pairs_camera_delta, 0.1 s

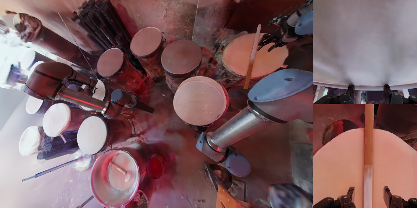R 737 -376 598, 24 19 95, -92 -28 29, 53. L -952 -141 1075, -57 2 82, -17 98 -14, 53. Camera 1595, -24 -20 -95

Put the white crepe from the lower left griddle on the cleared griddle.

R: position x=+0 y=+0 z=+0 grip=-1 | L: position x=+13 y=+2 z=-2 rotation rx=-0.1 ry=+0.3 rz=-0.1 grip=-1
